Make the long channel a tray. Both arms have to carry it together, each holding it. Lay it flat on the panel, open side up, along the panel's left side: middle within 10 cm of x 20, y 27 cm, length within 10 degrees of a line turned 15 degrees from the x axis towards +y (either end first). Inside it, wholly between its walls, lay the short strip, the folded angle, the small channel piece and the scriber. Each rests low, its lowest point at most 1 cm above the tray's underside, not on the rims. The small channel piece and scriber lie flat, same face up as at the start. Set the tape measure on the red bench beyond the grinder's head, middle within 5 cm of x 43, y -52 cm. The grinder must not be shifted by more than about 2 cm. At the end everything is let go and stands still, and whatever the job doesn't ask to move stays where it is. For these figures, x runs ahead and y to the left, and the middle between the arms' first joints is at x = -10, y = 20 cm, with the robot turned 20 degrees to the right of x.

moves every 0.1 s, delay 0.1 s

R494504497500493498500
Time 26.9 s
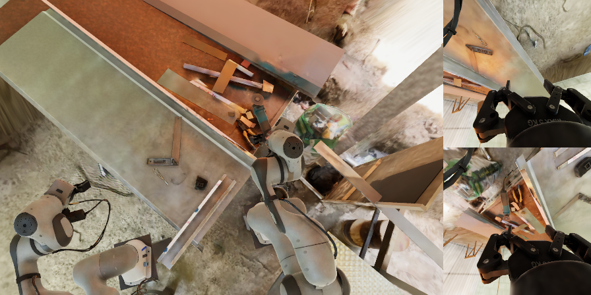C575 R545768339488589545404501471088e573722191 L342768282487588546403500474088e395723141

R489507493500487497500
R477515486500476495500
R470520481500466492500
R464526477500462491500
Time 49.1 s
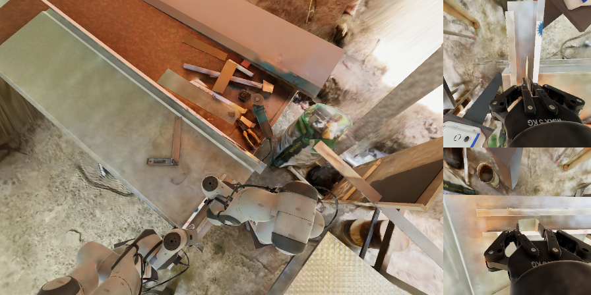C575 R489850275503600493438496422053e554696246 L449850224501600500422500563010e387699179

R501504501 L500506500
R503509502 L501511500
R503516502 L502516501
R501519501 L501518501
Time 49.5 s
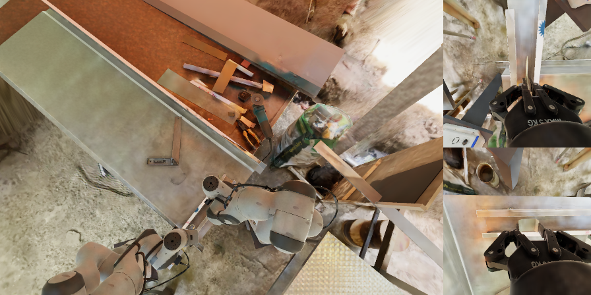C575 R490852275503600493438496422053e552696248 L449853223501600500422501563010e390698184

R499519500 L501519501
R498518500 L500519501
R499514500 L500515501
R499511500 L499512500
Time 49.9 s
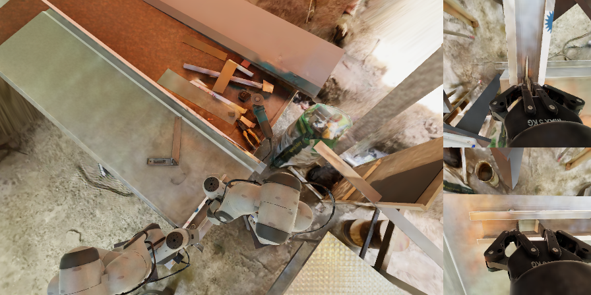C575 R490859275503600493437496422053e542697254 L449860224501600500422501563010e398698200

R499505500 L499507500e498503532
R499502500 L499505499e499502518
L499503500
hold
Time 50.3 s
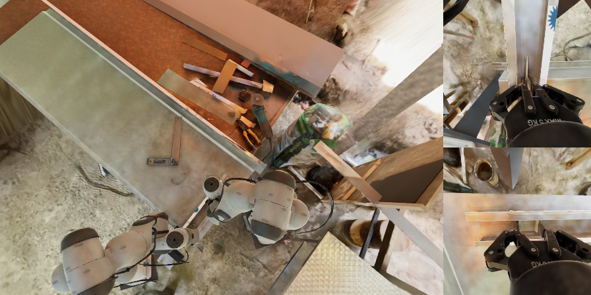C575 R490861275503600493438496422053e539698256 L449863224501600500422501563010e399699213

hold
hold
hold
R500500500499500500514 L499499500500500500514
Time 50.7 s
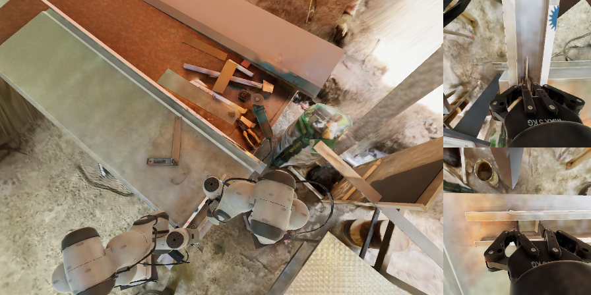C575 R490861275503600493438496422053e539698256 L449863224501600500422501563010e399699213

R500500500499500500511 L500499500500500500507
R500499500500500500511 L499498500500500500507
R500497500500500500505 L500497500
R501486500 L500489500
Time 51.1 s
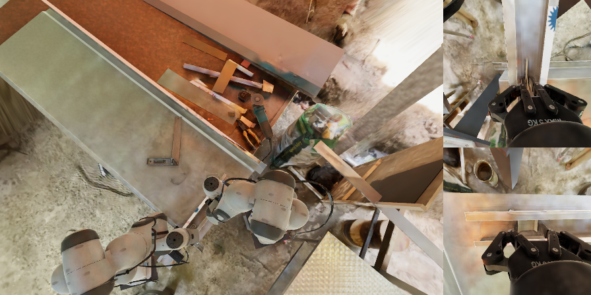C575 R489861275503600492438496422064e540698255 L449862224501600500422501563017e399699210

R501475500 L499482500
R502466503 L500474497e477496425
R504465506 L502467495e465499423
R508468528500498500500 L511466489e463503434
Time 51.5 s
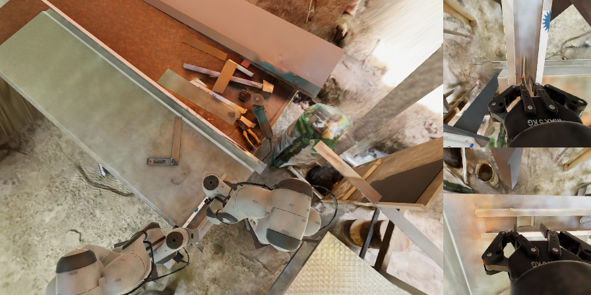C575 R489850276503600492438496422064e552696248 L449856225500600501422499562017e395698194

R511471548500496500500 L519471483
R513478564500495500500 L513492483499499501500
R511482564500495501500 L507502483
R511486563500495501500 L501504488
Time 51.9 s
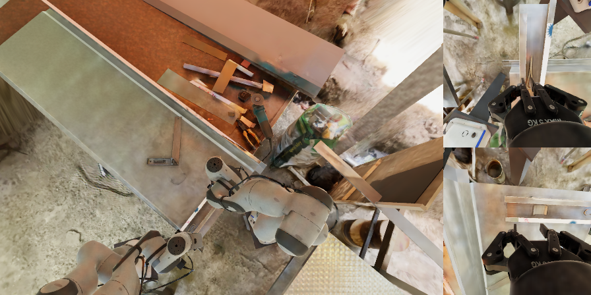C575 R493839297502600493442496419064e560696245 L454847219500600500422500562017e385699177

R512489564499495500500 L501501496
R511492565499496500500
R511493566500496501500
R512495565500495501500
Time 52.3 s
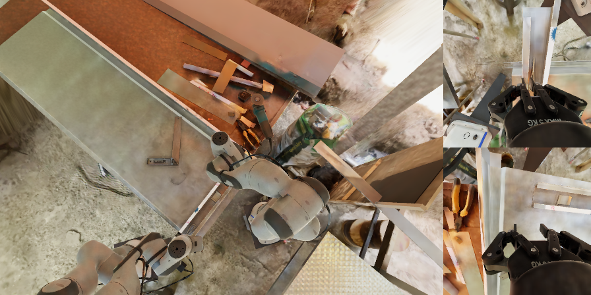C575 R499835324501600494447495415064e555696255 L455848217500600500422500562017e385699177

R511496564499495500500
R510500565499496500500
R510502566499496501500
R511505565499496502500
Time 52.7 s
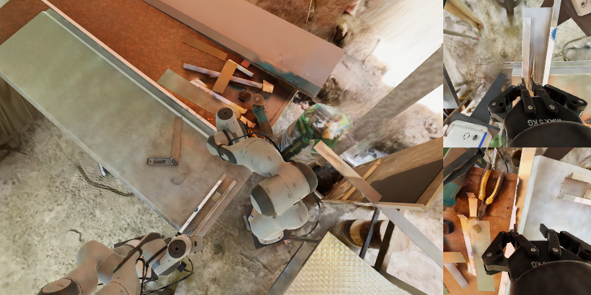C575 R504834352501600494453496412064e547699270 L454848217500600500422500562017e385699177

R510506565499496502500 Le501502494
R509511564500496501500 Le501502493
R508515563500496501500
R509523560499496501500
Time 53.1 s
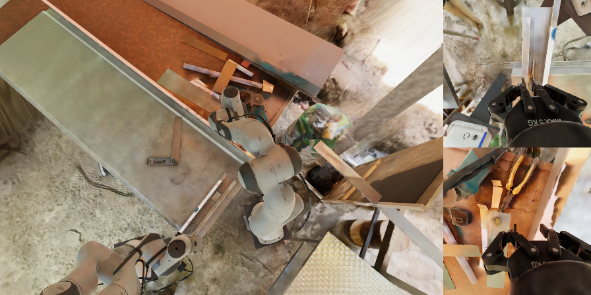C575 R509838380500600495458496409064e539708288 L454848217501600500422500562017e385700175

R508529559499496502500
R505541548499497502500
R503549537
R501543519
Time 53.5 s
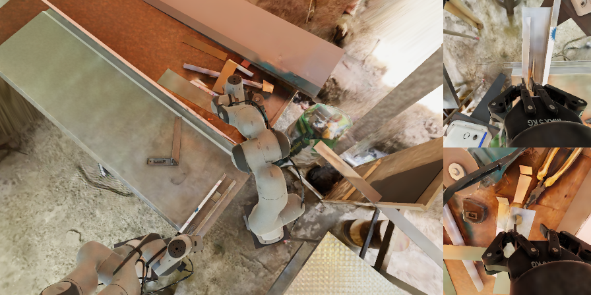C575 R514854402499600494462494407064e535723306 L454848217500600500422500562017e385700175

R498531509
R498510500
Le501502495
R500497500 Le501502495
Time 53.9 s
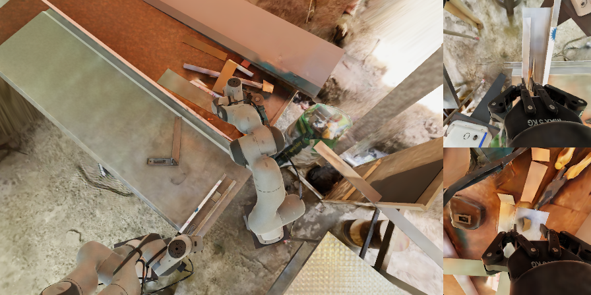C575 R514865405499600494463494407064e533732313 L454848217500600500422500562017e385700175

R499498500
hold
hold
hold
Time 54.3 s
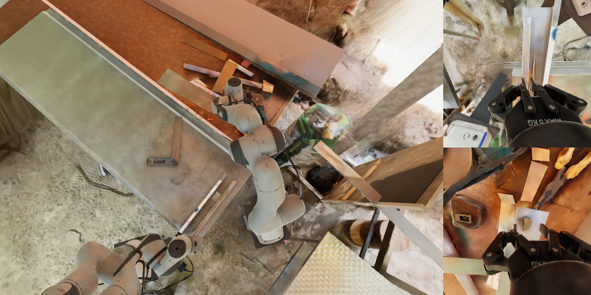C575 R514865405499600494463494407064e533732313 L455848217500600500422501562017e386700174

hold
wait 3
R499502500500502500472
R498505500500504500472
R497507500500504499475
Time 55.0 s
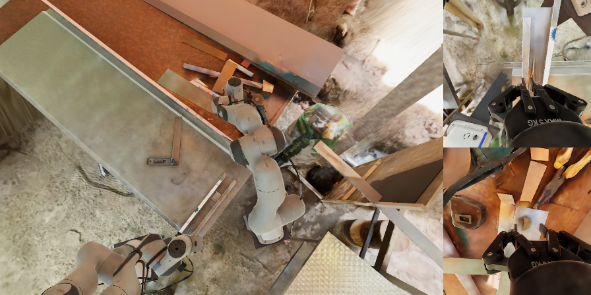C575 R513865405498600494461494408057e533732313 L454848217500600500422500562017e385700174

R497508501501503499485
R498507501501502499494
R500506501
R501506501
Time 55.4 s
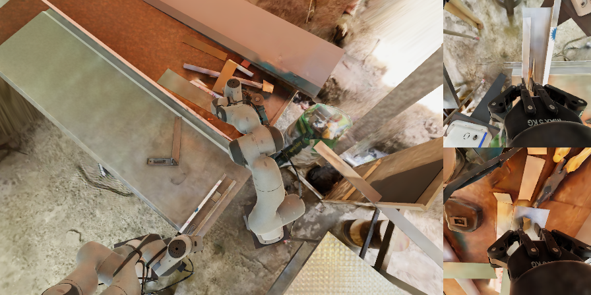C575 R512867405499600494458494410036e532733314 L454848217500600500422501562017e385700174

R500506502
R500506501
R500505501
R499504501
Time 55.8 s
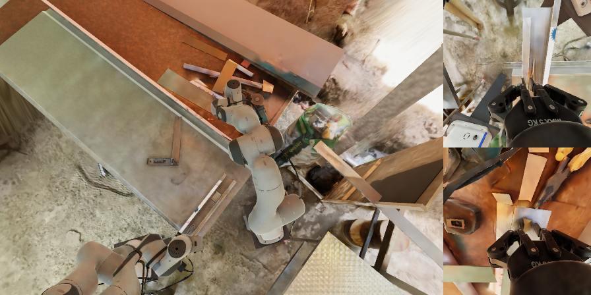C575 R513869405499600494457494410036e532734314 L454848217500600500422501562017e385700174

R499505501
R499506501
R500507501
R500509501
R500500500
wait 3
R500501500500500500464
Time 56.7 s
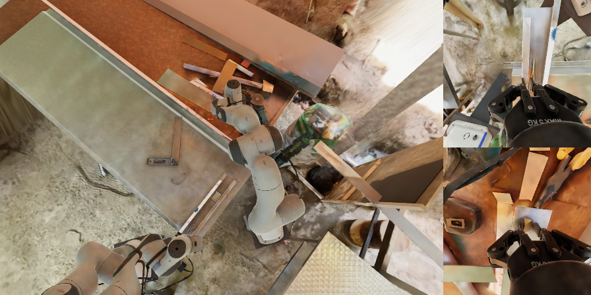C575 R512870405499600494457494410036e532735314 L454848217500600500422500562017e385700174

R500501500500500500464
R500501500500500500466
R500502499500500500476
R500501500500500500480
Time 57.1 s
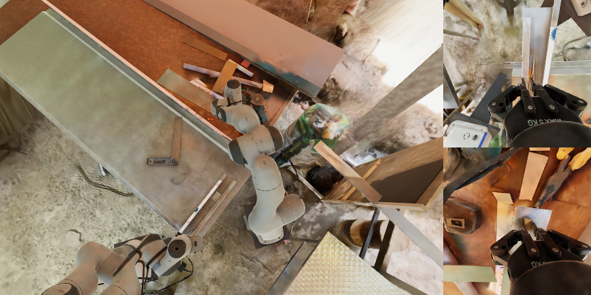C575 R512869405499600494457494410021e532734314 L454848217500600500422500562017e385700174

R500501500500500500480
R500488499500500500480
R500475499
R499451490500502500490
R499439481500503499490
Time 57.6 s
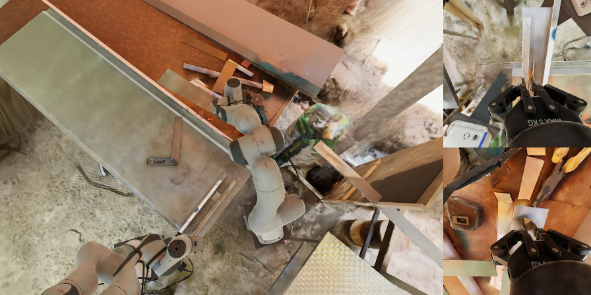C575 R512863405498600495457494410021e533730311 L454848217500600500422500562017e385700174

R498442463500505498490
R497452452500508498490
R497466442501509498490
R497472439502509498490
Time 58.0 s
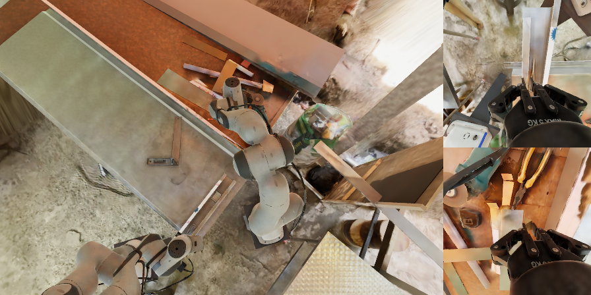C575 R510841389499600494448494415021e537713294 L454848217500600500422500562017e385700174

R497481436502509498490
R496485436501509499490
R496491435501509499490
R495494435502508499490
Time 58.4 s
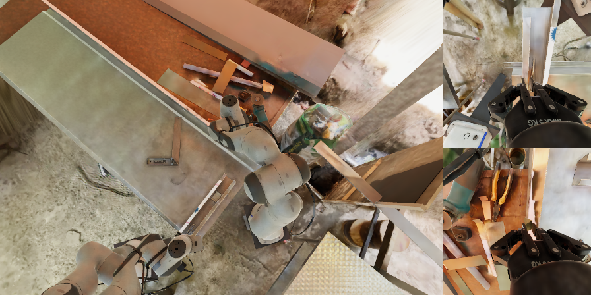C575 R508833361501600495437496423021e545701274 L454848217500600500422500562017e385700174

R494499434502508498490
R495501434501509499490
R495504436501509499490
R494507436502509499490
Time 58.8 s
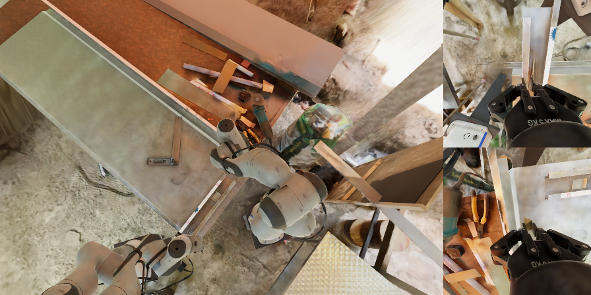C575 R505834332502600495427498431021e555696257 L454848217500600500422500562017e385700174

R494511436502509499490
R494514436501508499490
R494519440501508499490
R492523442501508499490
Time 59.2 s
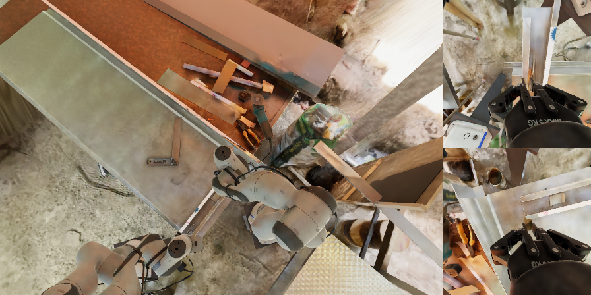C575 R503840305504600496419501441021e561696245 L454848217500600500422500562017e385700174

R494524460501505500490
R496523477
R497513495
R496503500
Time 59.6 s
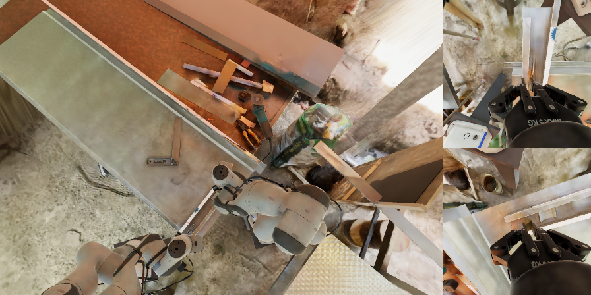C575 R502849290505600496416502446021e559696245 L454848217500600500422500562017e385700174

R497496502
R499497500
R499499500
hold
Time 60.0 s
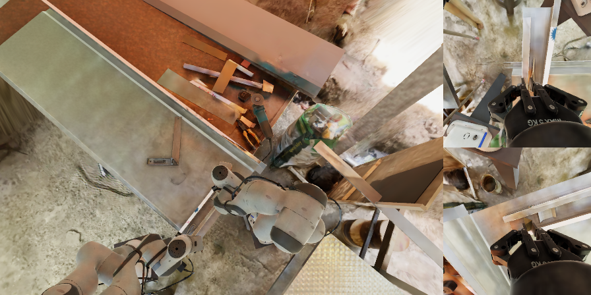C575 R501850289505600497416502446021e557696246 L454848217500600500422500562017e385700174

hold
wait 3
R500503501
R500507501
R499511501
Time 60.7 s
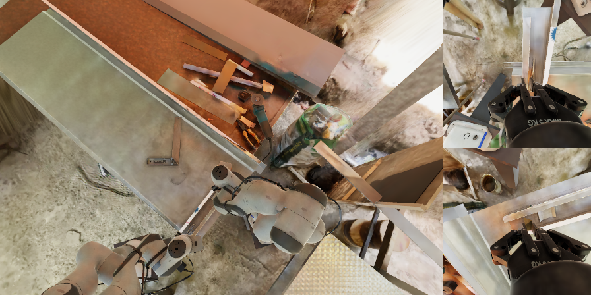C575 R501850290505600497416502446021e556696246 L454848217500600500422500562017e385700174

R499511500
R499512501
R500513501
R499516501
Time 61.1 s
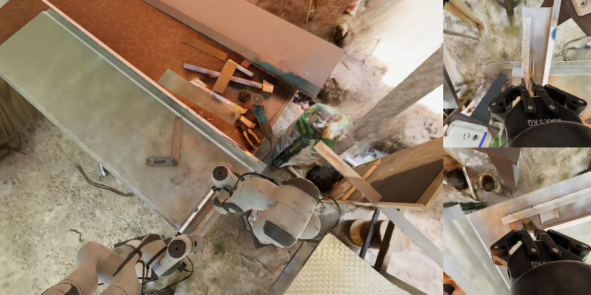C575 R501854290505600496416502446021e551696251 L454848217500600500422500562017e385700174

R499517500
R499515500
R500511501
R500505501
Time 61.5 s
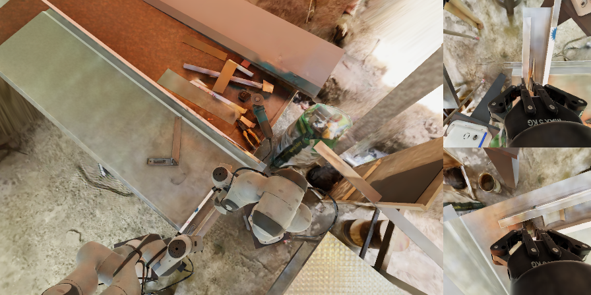C575 R501860290505600496416502446021e544697258 L454848217500600500422500562017e385700174

hold
hold
hold
hold
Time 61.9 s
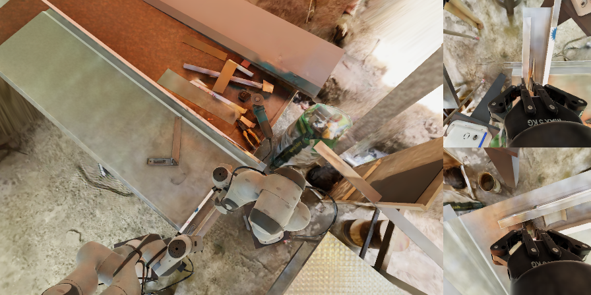C575 R501861290505600497416502446021e543698259 L454848217500600500422500562017e385700174

R499500500500500501514
R499500500500500501508
R500499499500500500508
R501497499
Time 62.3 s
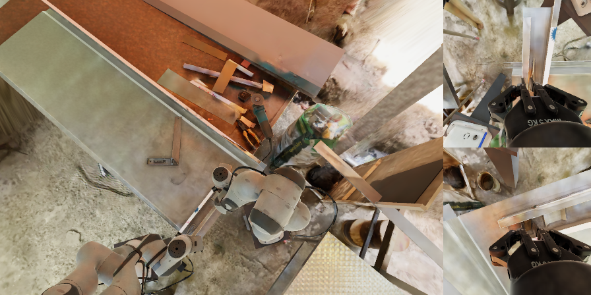C575 R501861290504600497416502446028e543697258 L454848217500600500422500562017e385700174

R501486500
R500476500
R501467499
R502465499
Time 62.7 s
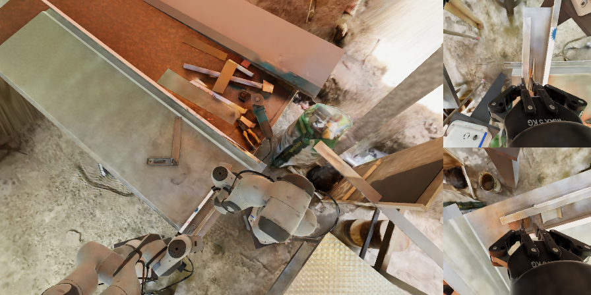C575 R500854290504600497416502446028e550696252 L454848217500600500422500562017e385700174

R507461516498499500500
R512457532496497499500
R519464550494496498500
R519474556493496497500
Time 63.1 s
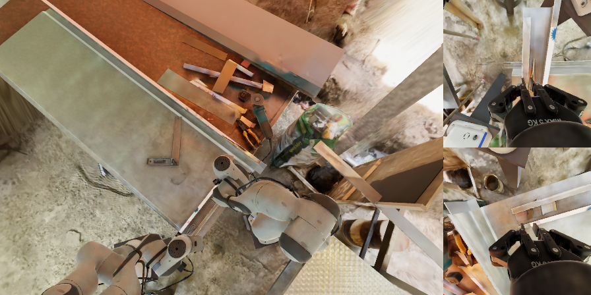C575 R504838299505600494417501444028e564697240 L454848217500600500422500562017e385700174

R520486559493496498500
R519490560494496498500
R520493561494496498500
R520496560494495498500
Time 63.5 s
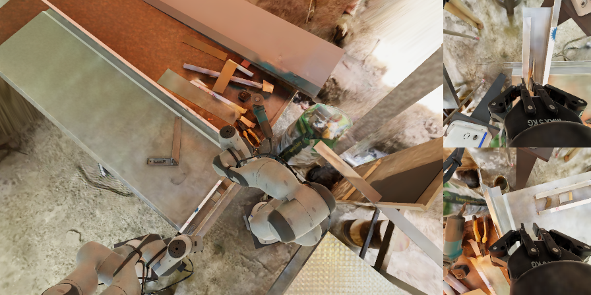C575 R514832324509599486420499440028e558696252 L454848217500600500422500562017e385700174

R520500561494496498500
R520502561494496498500
R518505560494496498500
R518508561494496499500
